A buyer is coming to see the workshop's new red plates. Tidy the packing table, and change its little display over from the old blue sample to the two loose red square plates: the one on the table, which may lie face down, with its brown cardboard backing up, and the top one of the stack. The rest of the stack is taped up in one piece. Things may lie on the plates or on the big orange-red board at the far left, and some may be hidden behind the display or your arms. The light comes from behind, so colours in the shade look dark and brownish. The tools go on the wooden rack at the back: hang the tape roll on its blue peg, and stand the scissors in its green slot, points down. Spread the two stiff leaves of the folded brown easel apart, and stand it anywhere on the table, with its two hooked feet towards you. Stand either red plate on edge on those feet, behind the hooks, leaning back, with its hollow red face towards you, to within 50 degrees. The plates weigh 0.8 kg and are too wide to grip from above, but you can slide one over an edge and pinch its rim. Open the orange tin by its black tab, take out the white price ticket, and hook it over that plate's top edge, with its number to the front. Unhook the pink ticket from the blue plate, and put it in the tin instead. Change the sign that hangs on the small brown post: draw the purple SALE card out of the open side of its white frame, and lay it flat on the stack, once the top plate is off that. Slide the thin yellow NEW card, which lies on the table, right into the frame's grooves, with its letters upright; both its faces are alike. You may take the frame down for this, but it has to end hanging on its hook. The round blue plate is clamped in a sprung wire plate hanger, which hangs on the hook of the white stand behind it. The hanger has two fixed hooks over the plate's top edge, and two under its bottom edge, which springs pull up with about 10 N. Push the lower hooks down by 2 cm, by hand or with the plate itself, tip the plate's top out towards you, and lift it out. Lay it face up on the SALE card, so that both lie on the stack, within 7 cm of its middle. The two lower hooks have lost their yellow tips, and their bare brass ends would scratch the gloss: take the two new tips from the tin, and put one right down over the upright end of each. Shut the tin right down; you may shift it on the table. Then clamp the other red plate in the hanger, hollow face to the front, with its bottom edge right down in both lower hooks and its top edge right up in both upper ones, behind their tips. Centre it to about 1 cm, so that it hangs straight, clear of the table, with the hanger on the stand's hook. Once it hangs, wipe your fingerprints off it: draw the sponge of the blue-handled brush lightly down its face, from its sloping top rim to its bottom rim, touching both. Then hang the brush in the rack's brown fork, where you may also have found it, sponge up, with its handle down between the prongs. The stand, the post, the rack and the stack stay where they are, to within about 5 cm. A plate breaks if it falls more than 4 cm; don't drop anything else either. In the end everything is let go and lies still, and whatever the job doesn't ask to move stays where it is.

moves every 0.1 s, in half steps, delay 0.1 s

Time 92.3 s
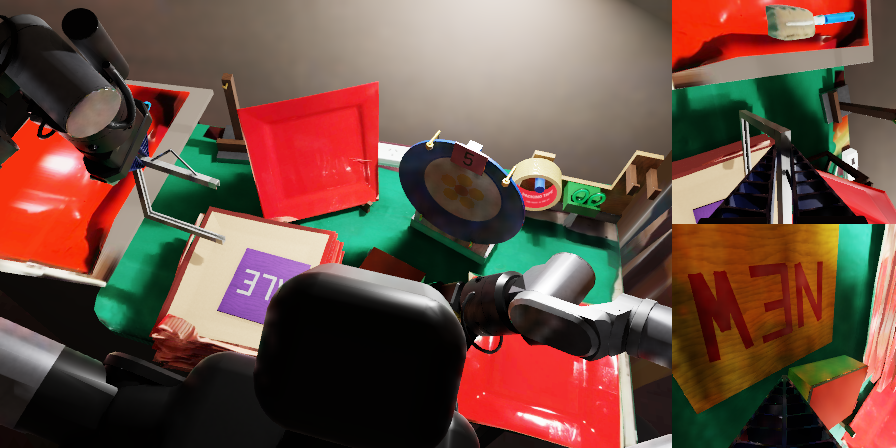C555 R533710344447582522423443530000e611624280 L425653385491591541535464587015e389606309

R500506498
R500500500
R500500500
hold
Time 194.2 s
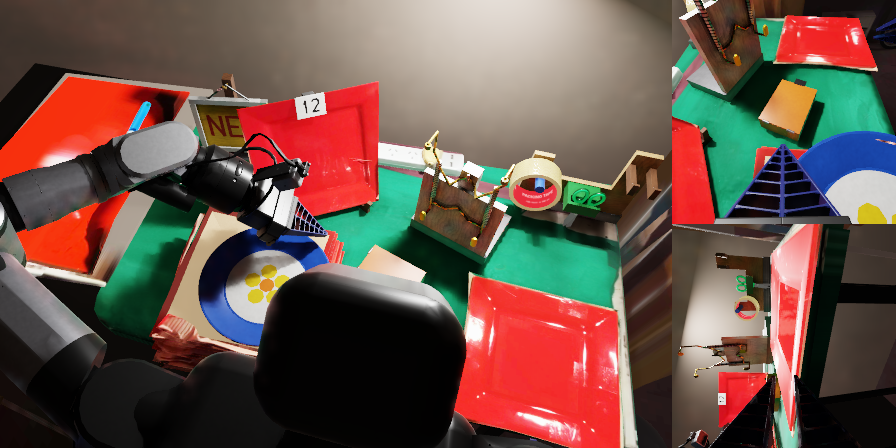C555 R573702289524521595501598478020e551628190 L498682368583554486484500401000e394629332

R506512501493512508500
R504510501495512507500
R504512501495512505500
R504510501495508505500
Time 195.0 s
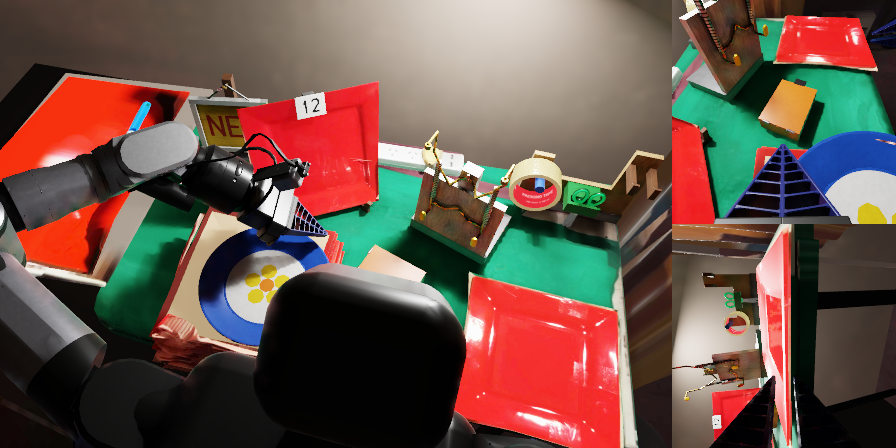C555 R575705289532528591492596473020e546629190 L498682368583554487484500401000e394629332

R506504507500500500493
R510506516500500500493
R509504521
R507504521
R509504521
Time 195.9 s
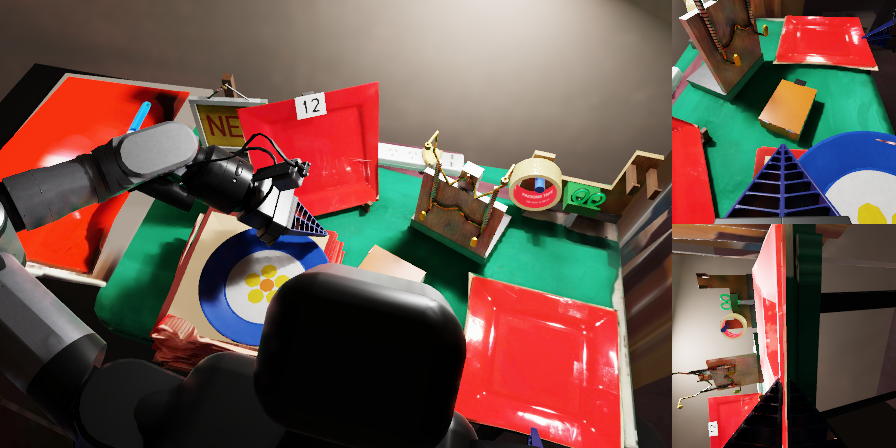C555 R577707295532528590492596473006e547635189 L498682368583554487484500401000e394629332

R500498502502500500495
R500496502500500500495
R502496491500504498495
R502498481501506496495
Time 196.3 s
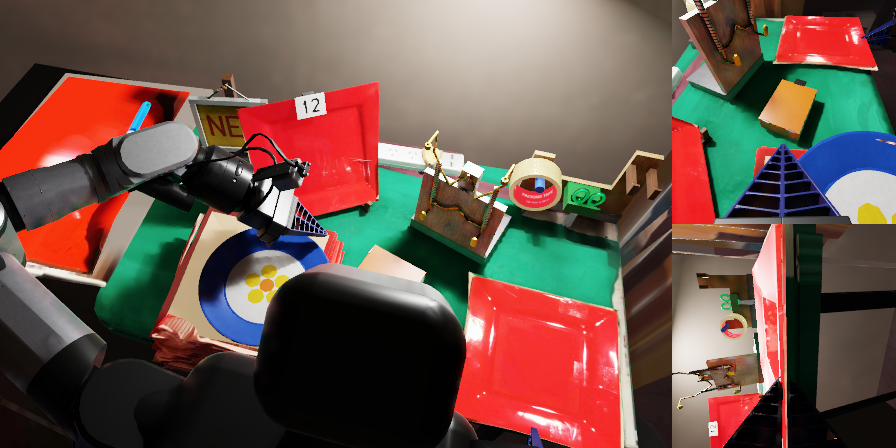C555 R577707295533528590492596473006e546635189 L498682368583554487484500401000e394629332

R504500472499508496495
R504502471497506497496
R502502481
R502504483499504496496
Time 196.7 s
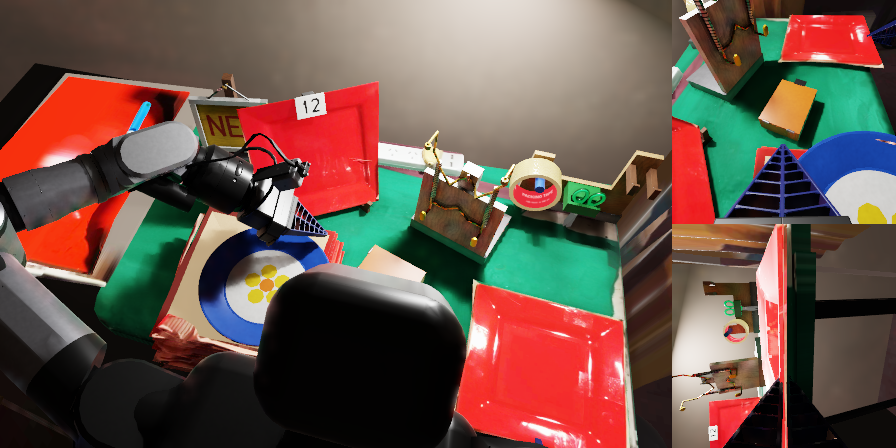C555 R578707291537527589493596474006e543632190 L498682368583554487484500401000e394629332

R502502481499506496495
R502502479
R501502487
R502502489500502498495
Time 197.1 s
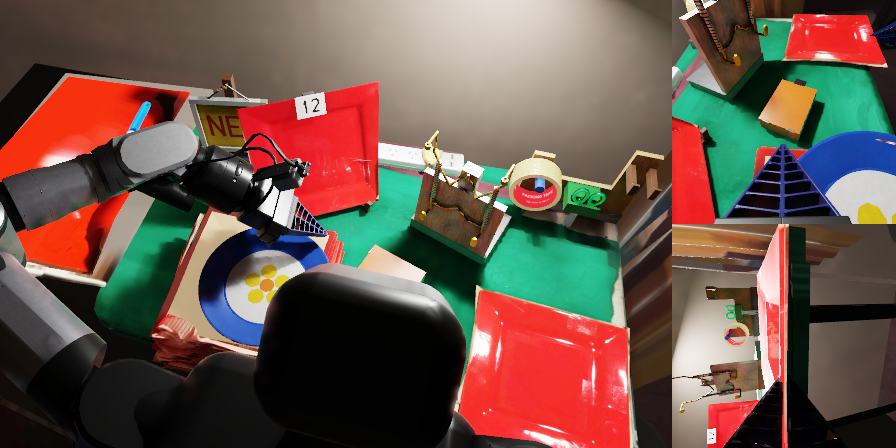C555 R578707288540527588494596474006e541631190 L498682368583554487484500401000e394629332

R501502487
R503502485499504496495
R501502485
R501502487
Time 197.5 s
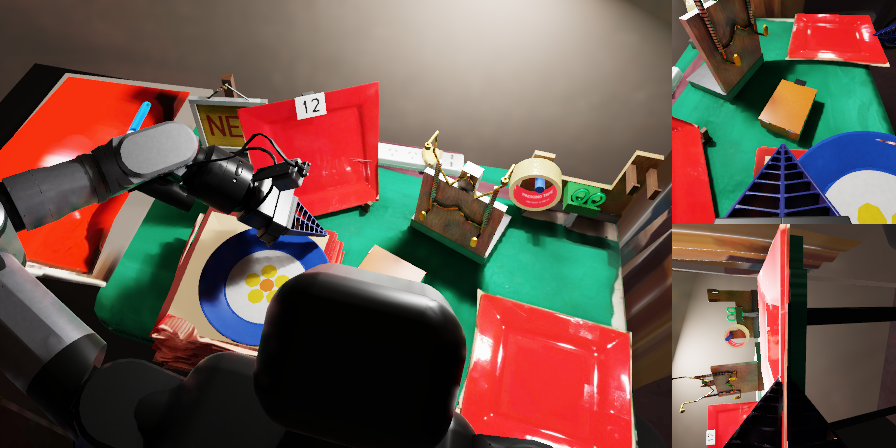C555 R578707285541526587494596474006e540630190 L498682368583554487484500401000e394629332

R501502494498502498519
R502500498498502500519
R500498500500500500514
hold
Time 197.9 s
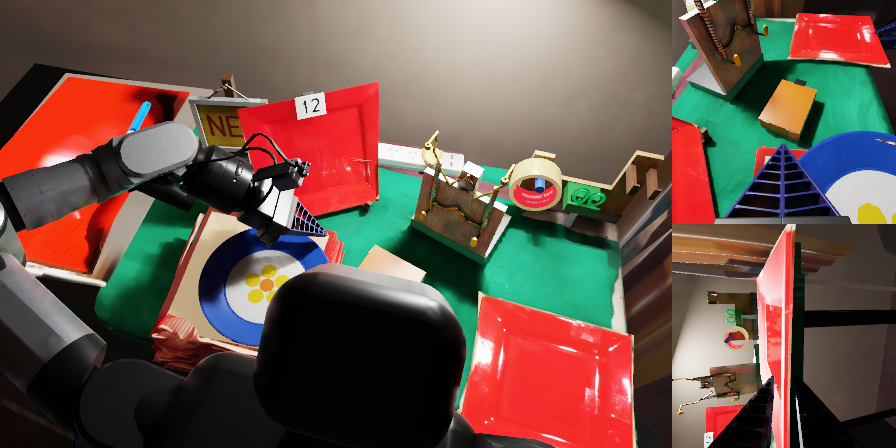C555 R578707284543527586494596473023e539630190 L498682368583554487484500401000e394629332

hold
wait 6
R503502512507514496500
R505506521513528495500
R508510527510522498500
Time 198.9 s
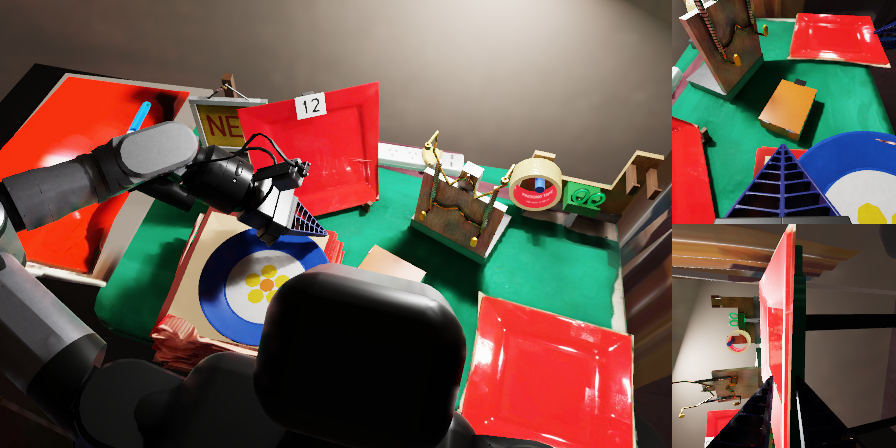C555 R579707286548523584495597476024e535633190 L498682368583554487484500401000e394629332

R509508525504510499500
R511504520
R506500511502504500477
R503498503500502500477
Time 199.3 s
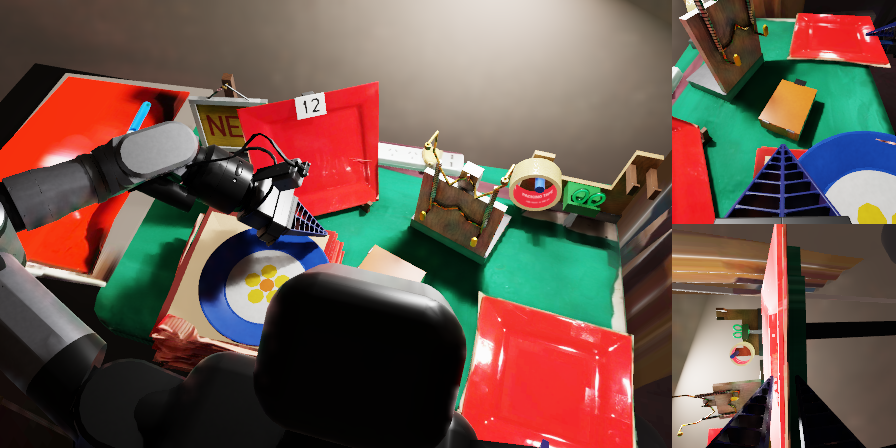C555 R580709290555520581494598480018e528642191 L498682368583554487484500401000e394629332

R500500502500502500489e510500498
R500496502502500500495e511500495
R500496502502500500495
R500496502502500500495
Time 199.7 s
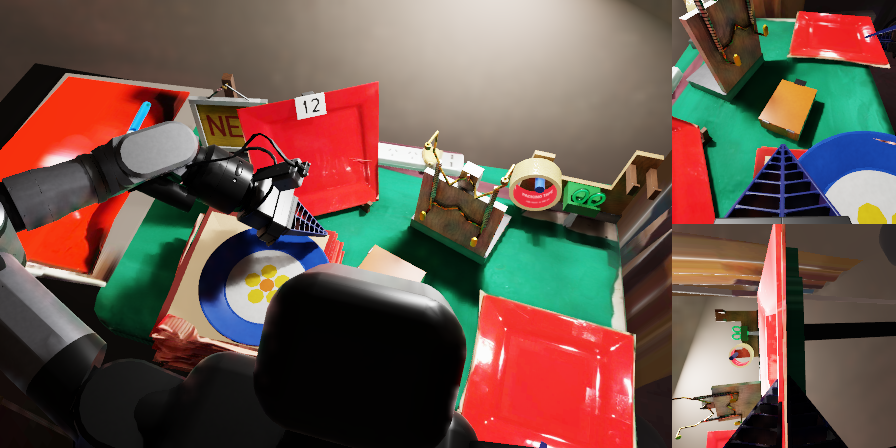C555 R581709290555521581493598480006e528643191 L498682368583554487484500401000e394629332

R500486502506500499495
R500478502507500496495
R503470503511500495495
R503464505513500495495
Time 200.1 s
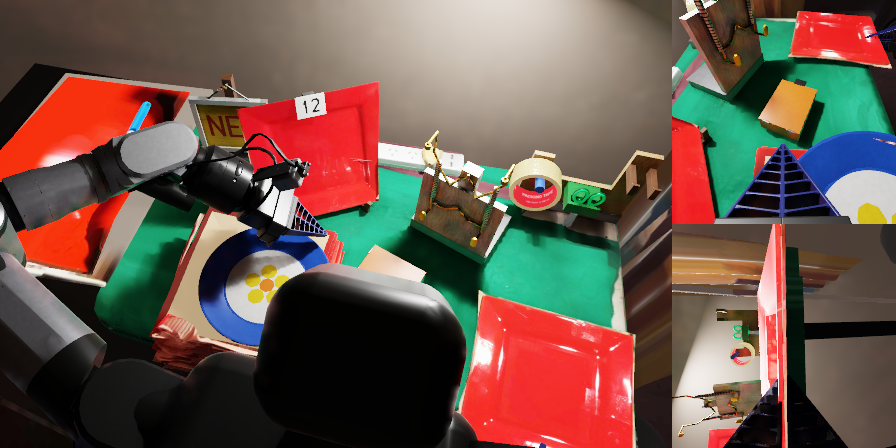C555 R580709289555519581494598481006e529642191 L498682368583554487484500401000e394629332

R503474505509500496495
R503482505507502496495e514502497
R503486505506502499495e512502497
R502484508
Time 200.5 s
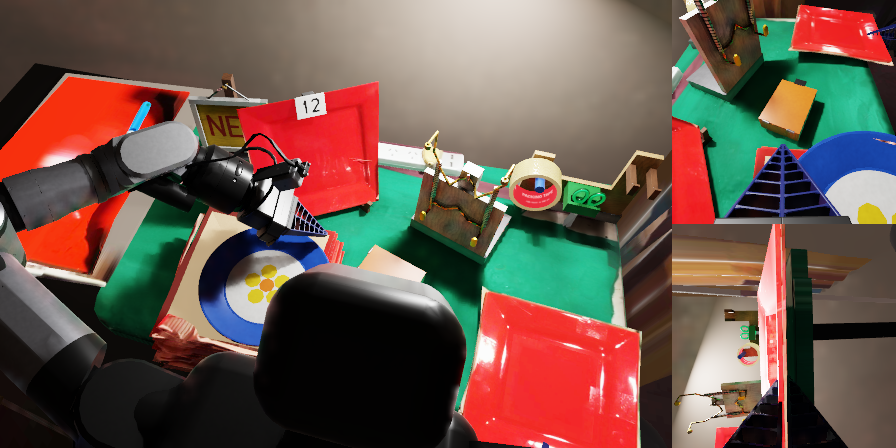C555 R580707289556516582495599484006e531642190 L498682368583554487484500401000e394629332

R501484506
R503484505
R503484505
R503482505
R500468510511484495495
R497454515517470494495
R494450520519464492495
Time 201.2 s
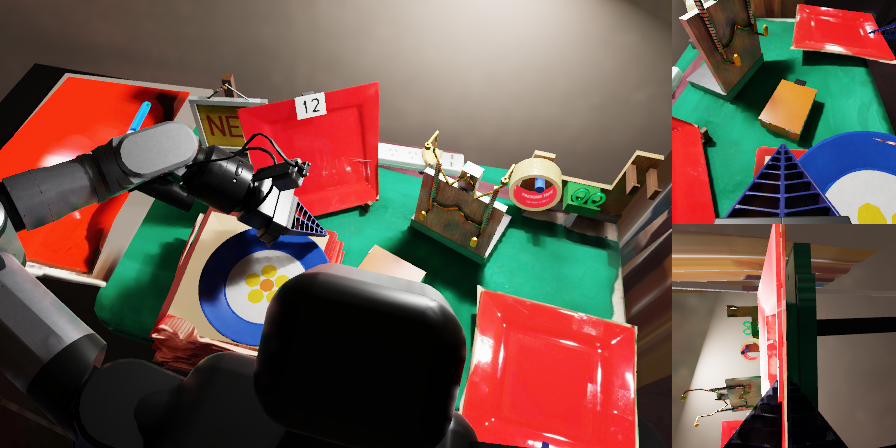C555 R580705290550513586495599487006e537641190 L498682368583554487484500401000e394629332

R492454518519464494495
R488454519516462497495
R486456519514462497495
R482458522510460498495
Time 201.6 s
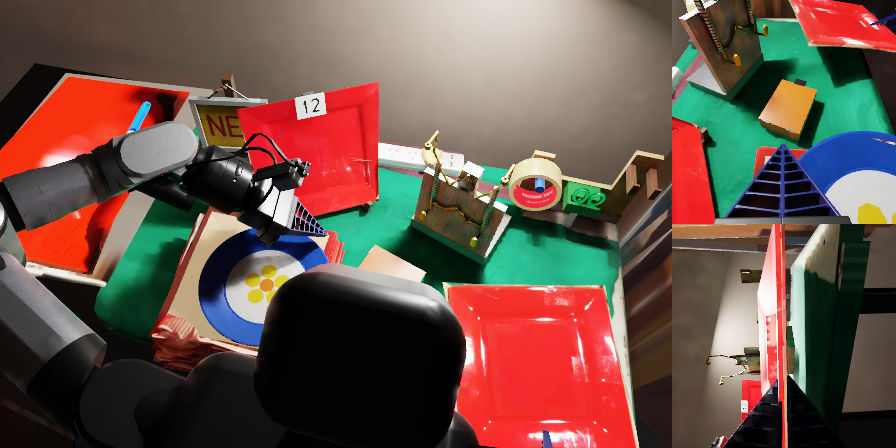C555 R578698293525504597499600496006e557638189 L498682368583554487484500401000e394629332

R481460525508460498495
R475462528506460499495
R473466528504460499495
R470468531504460501495
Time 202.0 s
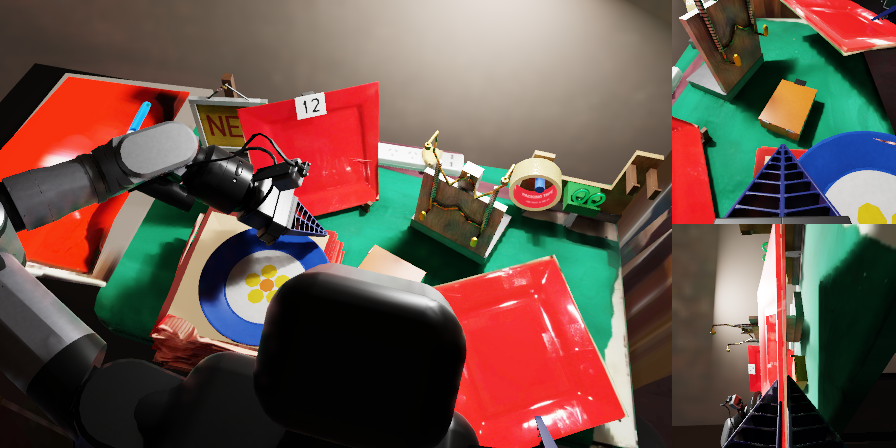C555 R573693297497503600500600497006e574634195 L498682368583554487484500401000e394629332

R468470532506460501495
R464472534506460501495
R463472537506460501495
R463474539506460501495
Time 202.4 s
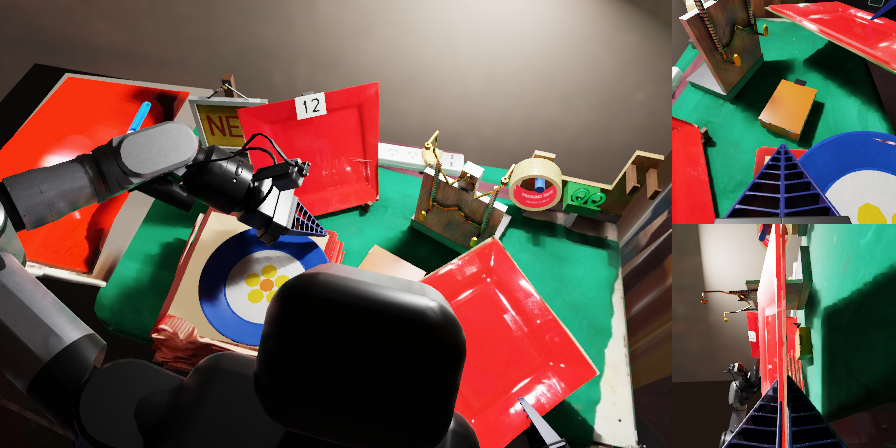C555 R567690303469503595501600497006e589631204 L498682368583554487484500401000e394629332

R464474541506460501495
R464476543504460501495
R462476543504460501495e566498588
R465474545505460503495
